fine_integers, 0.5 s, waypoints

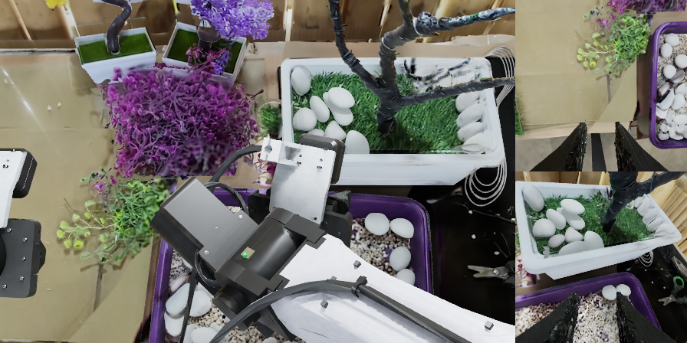R 324 -70 150, 72 -46 -53, -37 -89 26, 34. L 251 234 169, 36 -12 -93, -8 -99 10, 26. Camera 36 6 762, 46 0 -89, 0 -100 0
32394,-7022,14989,24117,-3059,12233,3379,25122,23399,16930,29768,-943,5568,2571

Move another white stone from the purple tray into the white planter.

30605,-12426,5789,25311,-4440,14314,3334,25134,23332,16875,29836,-991,5547,2592
